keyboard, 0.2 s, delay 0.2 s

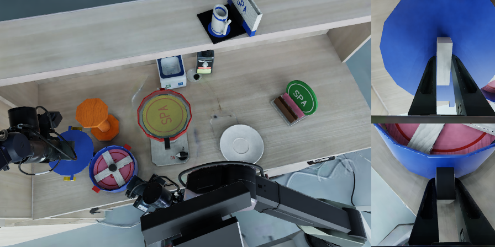R -155 771 92, -71 54 45, 53 0 85, 16. L -351 694 179, 6 97 25, 100 -5 -3, 14. Camera 792, 0 93 36, 100 0 0

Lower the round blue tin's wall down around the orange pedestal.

R> x16 L> a18 f9 w12 k1 e1 j1 x14
